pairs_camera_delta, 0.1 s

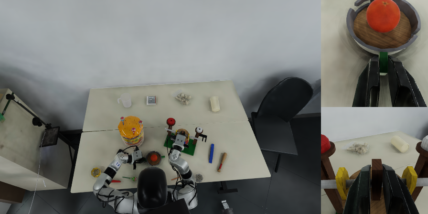R 131 153 1060, 34 -72 61, 94 29 -18, 10. L -103 343 1152, 79 22 57, 19 80 -58, 9. Camera 1159, 0 -57 -82

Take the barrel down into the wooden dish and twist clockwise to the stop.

R: position x=+0 y=+0 z=+1 rotation rx=-0.4 ry=+0.1 rz=+0.0 grip=-10 | L: position x=+0 y=+0 z=+0 rotation rx=+0.4 ry=+0.0 rz=+0.0 grip=-9
